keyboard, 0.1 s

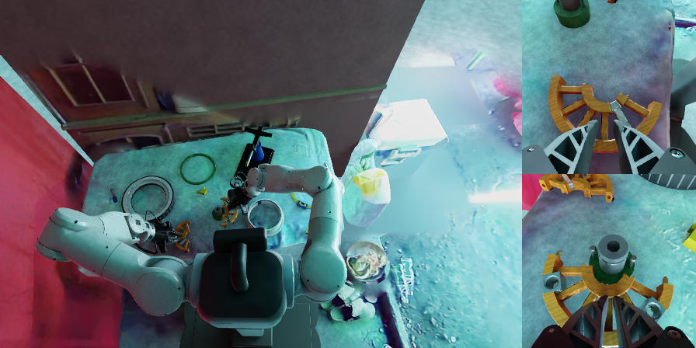R -128 1275 563, -57 80 -17, -29 0 96, 8. L -353 1275 430, 48 86 16, 31 0 -95, 16. Camera 1320, 0 86 50, 100 0 0

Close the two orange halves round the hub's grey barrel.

R> x8 L> d1 f2 w1 x1
